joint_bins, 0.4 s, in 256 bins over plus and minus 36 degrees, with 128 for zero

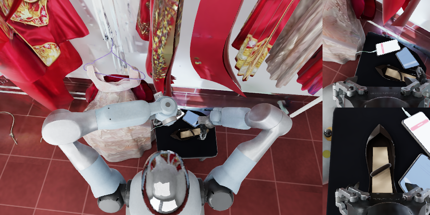R joints -112 -55 38 108 63 -2 -23, 379 -233 491, 0 25 -97, 100 1 0, 103. L joints 94 70 -99 -111 143 -10 -71, 353 -24 812, 22 -6 -97, 34 -93 13, 103. Camera 2 5 1747, 41 0 -91, -2 -100 -1

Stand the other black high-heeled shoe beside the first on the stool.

145 130 123 133 129 127 118 255 128 128 128 128 128 128 128 255
